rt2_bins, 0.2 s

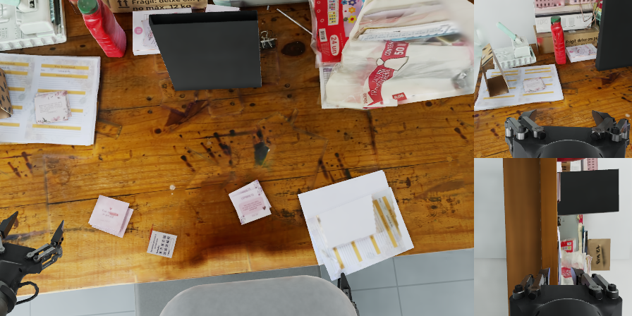R 138 -255 4, 100 1 -1, 1 1 100, 36. L 297 330 202, 78 -23 -58, -28 -96 -1, 89. Camera 98 -23 1314, 24 -2 -97, -10 -100 0

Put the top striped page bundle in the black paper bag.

0 133 127 128 128 128 127 151 128 128 128 128 128 128 0
